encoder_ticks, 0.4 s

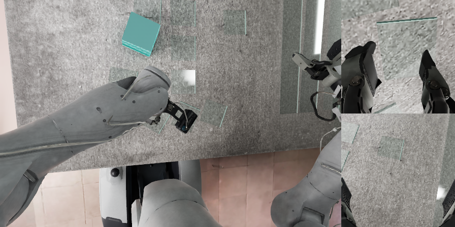R joints -86 -73 114 -118 -58 -26 65, 460 -352 279, 80 20 -57, 26 -96 3, 121. L joints 28 -69 5 -78 62 -57 -27, 267 30 50, -33 -26 -91, -80 58 12, 50. Camera 347 132 711, -11 -21 -97, -1 -98 21
1064,1220,3343,707,1389,1757,2788,121,2365,1266,2109,1166,2759,1398,1740,50

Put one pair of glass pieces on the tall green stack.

1064,1220,3343,707,1389,1757,2788,121,2311,1206,2211,1222,2770,1413,1816,50
